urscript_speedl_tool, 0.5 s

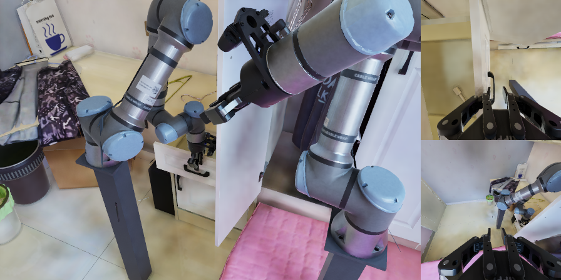R 3 346 483, -59 71 39, 55 0 84, 30. L -51 1014 1025, 2 100 6, -40 7 -91, 34. Camera 974, 0 65 76, 100 0 0

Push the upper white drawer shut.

speedl(in_tool([0.000, 0.000, 0.000, 0.00, 0.00, 0.00]), a=5) # right
rq_move(167) # right
speedl(in_tool([0.002, -0.053, 0.008, 0.13, 0.00, 0.00]), a=5) # left
rq_move(157) # left
